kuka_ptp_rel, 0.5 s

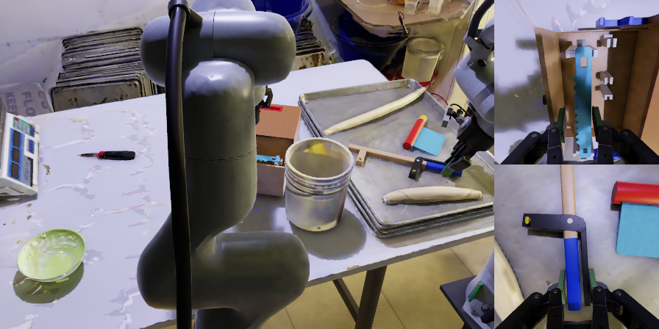R joints 14 11 -36 -151 69 149 -134, 399 -428 47, 26 32 -91, 77 -64 -1, 32. L joints -12 20 -8 -121 3 141 -83, 547 111 104, 0 0 -100, 88 -47 1, 40. Camera -482 407 966, 74 -22 -64, -29 -96 -1

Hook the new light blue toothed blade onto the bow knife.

R: GRIP(0.3)
L: PTP_REL {A1 -0.05, A2 -0.24, A3 0.01, A4 0.05, A5 0.14, A6 -0.14, A7 0.06}
L: GRIP(0.0)
